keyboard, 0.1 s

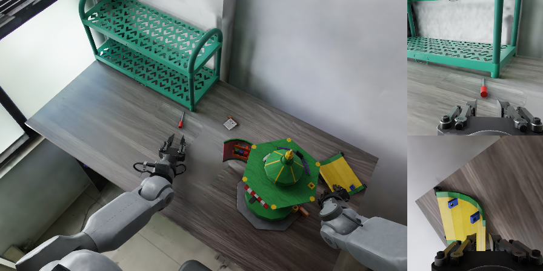R 427 1036 421, 29 70 65, -76 58 -29, 22. L -93 1044 626, 16 34 93, 99 0 -17, 35. Camera 1073, 0 86 52, 100 0 0

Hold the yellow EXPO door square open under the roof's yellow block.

R> f2 w3 L> x1
